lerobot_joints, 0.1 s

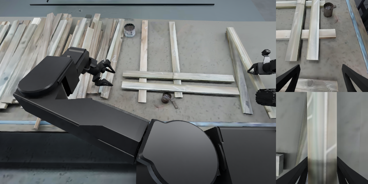R joints -43 59 58 -76 -74 -12 51, 496 -446 72, 40 2 -92, 2 -100 -1, 49. L joints 83 -67 -104 67 -5 -69 55, 379 427 160, -3 -71 -70, -100 5 -1, 80. Camera -3 277 752, 45 1 -89, 1 -100 -1
{"right_j1.pos": -43.2, "right_j2.pos": 58.7, "right_j3.pos": 58.2, "right_j4.pos": -76.4, "right_j5.pos": -74.0, "right_j6.pos": -11.7, "right_j7.pos": 51.2, "right_grip.pos": 49, "left_j1.pos": 82.5, "left_j2.pos": -67.2, "left_j3.pos": -103.7, "left_j4.pos": 67.0, "left_j5.pos": -5.5, "left_j6.pos": -69.1, "left_j7.pos": 55.4, "left_grip.pos": 80}

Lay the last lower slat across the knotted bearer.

{"right_j1.pos": -45.1, "right_j2.pos": 57.5, "right_j3.pos": 59.1, "right_j4.pos": -77.8, "right_j5.pos": -72.1, "right_j6.pos": -8.0, "right_j7.pos": 52.1, "right_grip.pos": 6, "left_j1.pos": 82.5, "left_j2.pos": -67.2, "left_j3.pos": -103.7, "left_j4.pos": 67.0, "left_j5.pos": -5.5, "left_j6.pos": -69.1, "left_j7.pos": 55.4, "left_grip.pos": 81}
